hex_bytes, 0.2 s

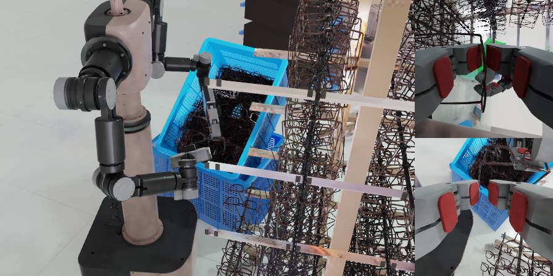R -54 1111 1510, 3 54 84, 98 -20 10, 23. L 40 1078 1576, 15 23 -96, -8 -97 -24, 8. Camera 1821, 0 56 83, 100 0 0

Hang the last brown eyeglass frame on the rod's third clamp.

800800800800800800BDD800800800800800800ECC
